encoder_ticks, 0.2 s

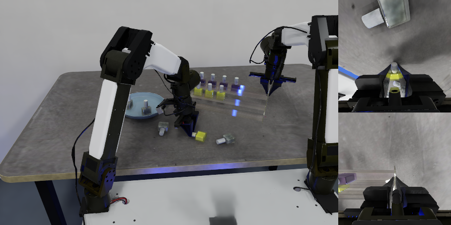R joints 1 111 91 -58 5 27, 417 -314 79, 17 -8 -98, -46 -89 0, 4. L joints -41 116 82 -52 13 -100, 269 16 18, -13 -22 -97, 86 -51 0, 16. Camera -478 156 581, 84 -7 -53, -9 -100 -1
2054,3314,3086,1390,2100,2356,4,1586,3367,2980,1457,2200,912,16

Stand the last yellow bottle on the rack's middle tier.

2054,3314,3086,1390,2100,2356,0,1572,3343,3037,1419,2179,952,1
